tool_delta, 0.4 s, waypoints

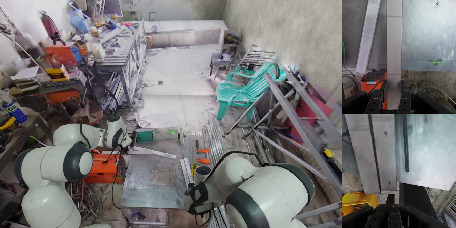R 155 1093 264, 5 95 -31, 98 0 18, 1. L -328 1016 638, 0 100 0, -2 0 -100, 26. Camera 1107, -1 71 70, 100 2 0

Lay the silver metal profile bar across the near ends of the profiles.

R518498495499500498501 L500503500500500500474
